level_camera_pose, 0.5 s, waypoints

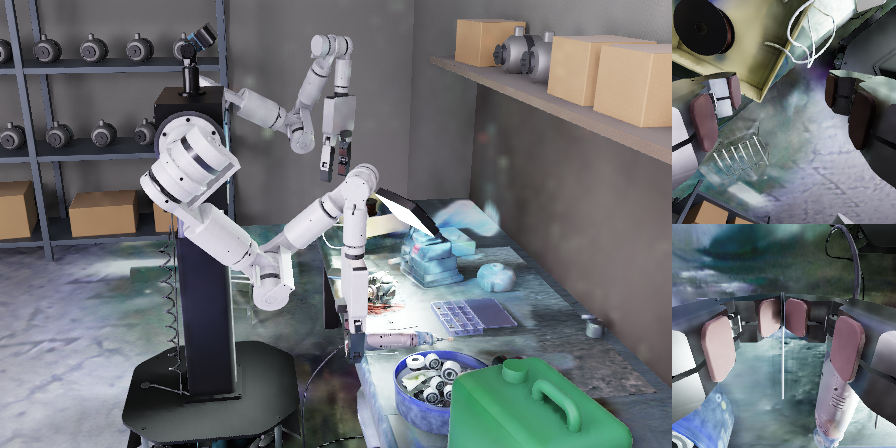R 42 896 1459, -1 100 0, -11 0 99, 13. L -5 655 2290, -7 100 -4, -54 -7 -84, 102. Camera 914, 0 34 94, 100 0 0
R510724615499600500489500599013 L499664823493600496446493416102

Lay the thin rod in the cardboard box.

R511710615501600500489500599013 L499664823493600497446493416102
